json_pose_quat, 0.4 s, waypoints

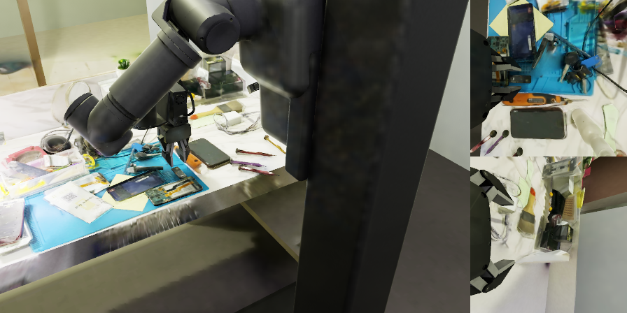R 457 -219 109, 80 13 -59, 17 -99 0, 107. L 282 182 47, 0 0 -100, 4 -100 0, 35. Camera -776 635 807, 71 -44 -55, -52 -85 0
{"right": {"position": [0.457, -0.219, 0.109], "rotation": [0.036, -0.888, -0.075, -0.453], "gripper": 0.107}, "left": {"position": [0.282, 0.182, 0.047], "rotation": [0.001, -1.000, -0.019, 0.000], "gripper": 0.035}}

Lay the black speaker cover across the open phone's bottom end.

{"left": {"position": [0.275, 0.180, 0.010], "rotation": [0.001, -1.000, -0.008, -0.001]}}
